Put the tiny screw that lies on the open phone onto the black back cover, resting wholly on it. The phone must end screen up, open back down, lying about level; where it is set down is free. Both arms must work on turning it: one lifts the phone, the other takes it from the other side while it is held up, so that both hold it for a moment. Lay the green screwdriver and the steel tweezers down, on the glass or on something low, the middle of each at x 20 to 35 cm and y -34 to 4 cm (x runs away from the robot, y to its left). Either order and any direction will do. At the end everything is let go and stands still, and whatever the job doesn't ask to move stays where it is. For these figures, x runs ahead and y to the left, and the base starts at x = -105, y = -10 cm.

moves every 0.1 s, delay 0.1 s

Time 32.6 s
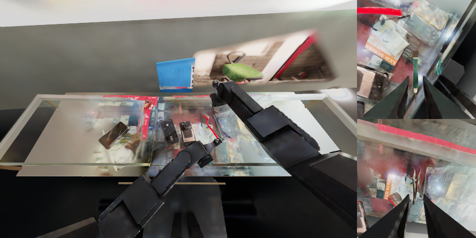C559 R554643360497599517597499523029e590585281 L529652287527595515551499414029e451611234

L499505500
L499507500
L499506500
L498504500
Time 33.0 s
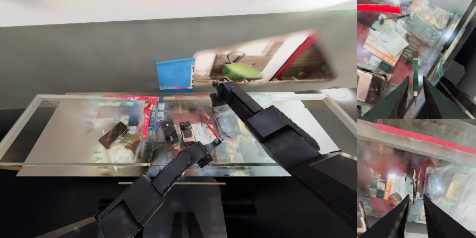C559 R554643360497599517597499523029e590585281 L529654287528595515551499414029e450611235

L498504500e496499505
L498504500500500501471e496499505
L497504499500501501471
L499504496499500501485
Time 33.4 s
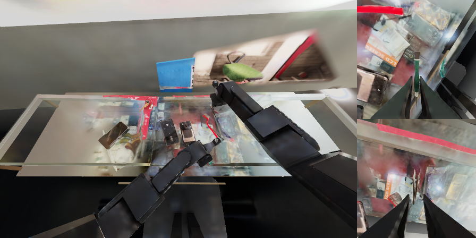C559 R554643360497599517597499523029e590585281 L529654288528595516551500414012e450611236

L499504496499500501491
L500503496499500501491
L499503496499500501491
L500503496
L500503496
L500503496
L500503496
L500503496
L500503496
L500503496
L500503496
L500490496
L500476496499499500491
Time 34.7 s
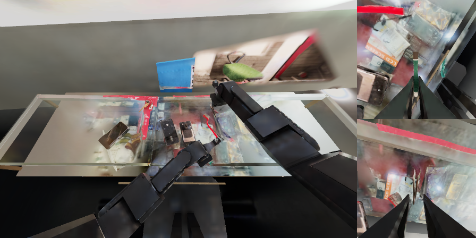C559 R554643360497599517597499523029e590585281 L528654288527595516551500414010e450611236

L500469510501496498491
L500466524502494496491
L498472527501494497491
Re504495504 L497477539503493497491e499496526
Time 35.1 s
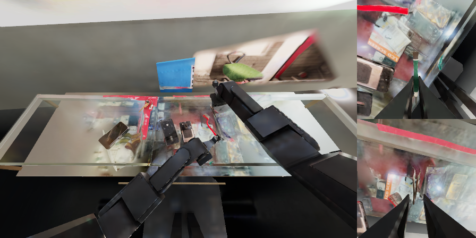C559 R554643360497599517597499523029e590585281 L526647289524596513553499415010e450611238

Re504494504 L496485541503493497491e497494529
R503498502 L491492544503494499491
R499498502 L490499526501495500491
R498499501 L488500526500494501491
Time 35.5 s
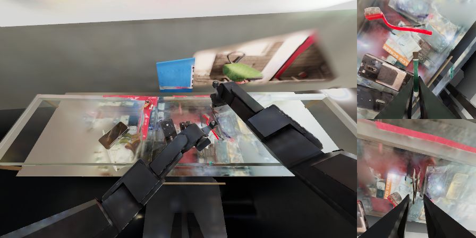C559 R554643359497599516597499523029e591584282 L524642303525595518560499420010e450609247

R498500501 L490498532500494500491
R498499501 L488495544501492499491e495490531
L493493532502494499491e494491525
Re504494504 L489496529502496502491
